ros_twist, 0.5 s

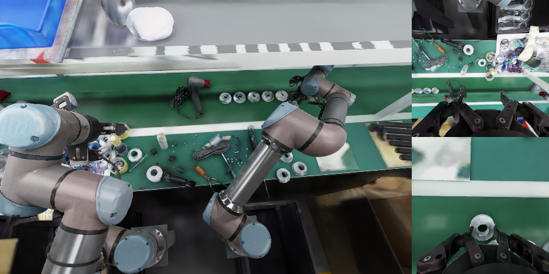R 687 -647 36, -1 1 -100, 0 100 1, 54. L 375 271 407, 44 3 -90, 0 100 3, 87. Camera 73 -3 968, 41 -8 -91, -9 -99 5

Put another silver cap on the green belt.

right_twist: {linear: {x: -0.169, y: 0.119, z: 0.036}, angular: {x: 0.00, y: 0.00, z: 0.00}}
right_gripper: {position: 0.054}
left_twist: {linear: {x: 0.000, y: 0.000, z: 0.000}, angular: {x: 0.00, y: 0.00, z: 0.00}}
left_gripper: {position: 0.088}
